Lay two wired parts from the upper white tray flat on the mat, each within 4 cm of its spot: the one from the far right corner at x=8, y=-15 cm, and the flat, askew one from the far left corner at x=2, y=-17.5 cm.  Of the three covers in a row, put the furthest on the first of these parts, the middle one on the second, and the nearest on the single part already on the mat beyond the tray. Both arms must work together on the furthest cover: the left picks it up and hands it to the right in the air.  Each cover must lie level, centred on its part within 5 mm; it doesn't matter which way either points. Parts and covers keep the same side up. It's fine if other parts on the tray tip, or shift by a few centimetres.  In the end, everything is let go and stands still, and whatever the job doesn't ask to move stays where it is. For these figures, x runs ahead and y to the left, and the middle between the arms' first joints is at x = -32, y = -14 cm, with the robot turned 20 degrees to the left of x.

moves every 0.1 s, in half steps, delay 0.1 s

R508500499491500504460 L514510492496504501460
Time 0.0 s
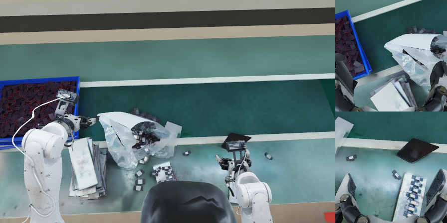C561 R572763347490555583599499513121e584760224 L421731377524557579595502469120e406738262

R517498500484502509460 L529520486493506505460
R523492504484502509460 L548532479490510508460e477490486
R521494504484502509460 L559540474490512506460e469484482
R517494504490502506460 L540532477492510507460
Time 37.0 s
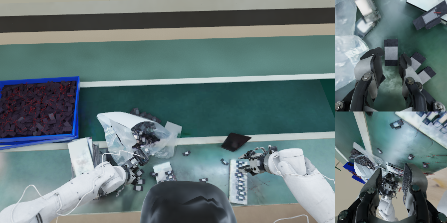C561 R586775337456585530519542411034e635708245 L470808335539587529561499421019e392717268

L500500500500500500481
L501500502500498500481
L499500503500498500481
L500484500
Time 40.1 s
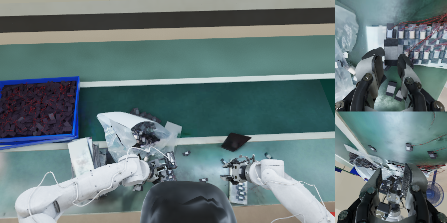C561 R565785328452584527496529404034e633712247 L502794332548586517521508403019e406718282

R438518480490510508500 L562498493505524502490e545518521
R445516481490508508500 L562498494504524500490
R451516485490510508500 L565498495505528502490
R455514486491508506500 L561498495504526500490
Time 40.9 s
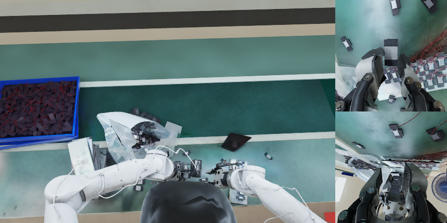C561 R549790323449582525483519403034e630718250 L526792329550586507489514402019e423720291

R487504494496502501500 L521502498503510501490
R492504497 L516502498503508501490
L512504497501506502490
L514502499500506500490
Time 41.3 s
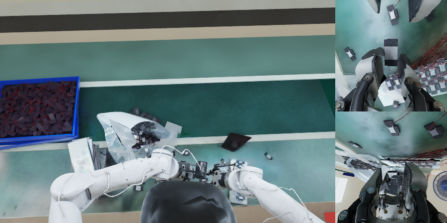C561 R547790322449582524482517403034e629719251 L530791329550586505483516403019e427719293

L514502499500506500490
L513502499503506501490
L512502497503506501490
L507502497
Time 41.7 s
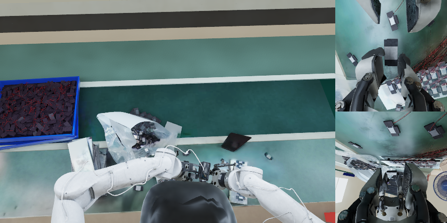C561 R547790322449582524482517403034e629719251 L533791329550586504479517404019e429719293

L502504499
L500504500
L499504498
hold
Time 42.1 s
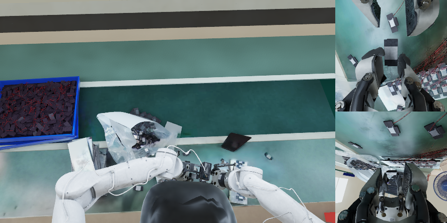C561 R547790322449582524482517403034e629720251 L533791329550586504479517404019e430719294

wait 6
R489500504
R479500506
R476498505
R480498504
R484498504500498500500
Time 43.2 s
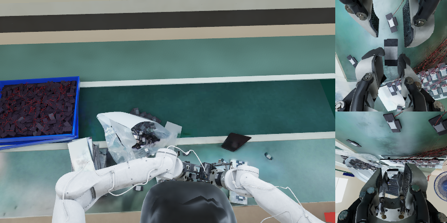C561 R543790323449582525482518403034e627721253 L533791329550586504479517404019e430719294

R486500503
R488502503
R486502503
R489502504
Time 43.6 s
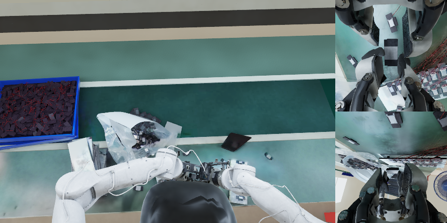C561 R540791324448582524482517403034e626723255 L533791329550586504479517404019e430719294

R494500502
hold
hold
hold
R500500500502500499466
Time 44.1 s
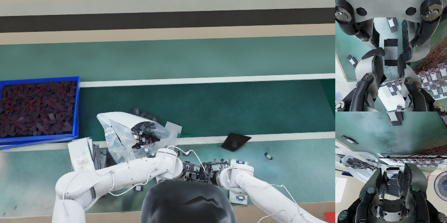C561 R539791324448582524483517403034e625723255 L533792329550586504479517404019e430719294

R500500500502500499466
R499500498500500500480
R500498500500500500481
R500498500500500500481
R500498500500500500481
R500498500
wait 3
L500500500500500500531
L500500500500500500531
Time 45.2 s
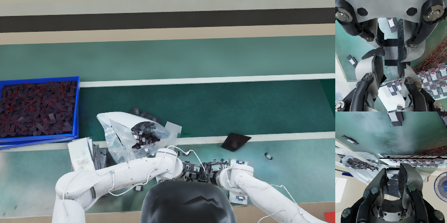C561 R540791324449582525482518403020e626723255 L533792329550586504478517404024e430719294

L501500502500500500525
L501500502500500500506
hold
hold
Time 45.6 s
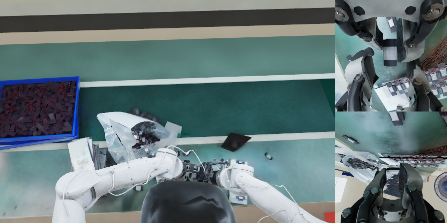C561 R539791324449582525482518403020e626723255 L533792329550586504478517404048e428719293

hold
L482496503500498500500
L464494508499496498500
R513508499495494498490 L452494510497480499500
R526514500491486495490 L453494506497466497500
R542518507488482492490 L454498497497464497500
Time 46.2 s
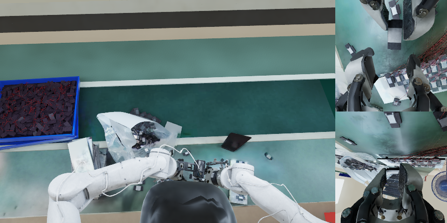C561 R542792323449584519488515402020e625723257 L525791330550586509492516402048e422719291

R546520507486478491490 L451500496495464498500
R546526512487478490490 L452502493495462498500
R541530511487478490490 L454504493497462497500
R527532509490482491490 L454506486497464497500
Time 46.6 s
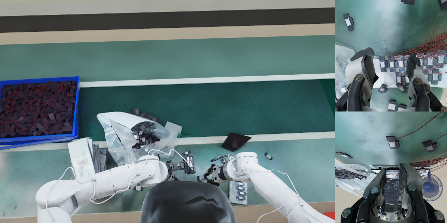C561 R551797324453588501507504400020e623722261 L514792330547586521519513403048e414722285

R512530508493486492490e481490538 L454506486495464498500
R501518502494492496490e490482530 L452506487495464498500e469520461
R504506505 L454506486497464497500e471520460
R501500504 L454508486495462498500
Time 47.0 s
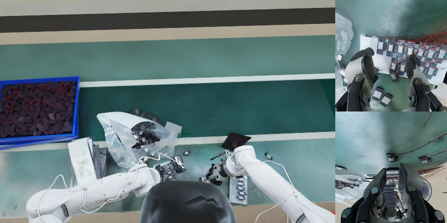C561 R553800325456590495513500401020e620721267 L504793328542585530545510411048e407725279

L454508486495462498500
Re504478511 L454506486497462497500
Re505474513 L453506484495464498500
R505500502 L454506486495464498500
